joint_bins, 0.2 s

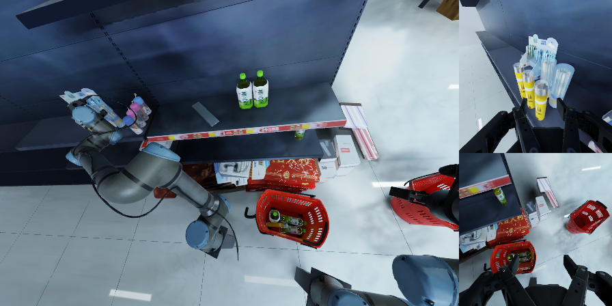R joints -74 -55 -112 -79 83 15, 373 -367 1023, 45 -1 -89, -1 -100 0, 87. L joints -12 -110 -74 -28 87 3, 312 1076 1088, 24 82 -52, 96 -29 -1, 62. Camera 71 4 1596, 42 35 -84, 38 -90 -19

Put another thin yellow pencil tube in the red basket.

128 128 128 128 128 128 255 127 117 138 129 129 128 181
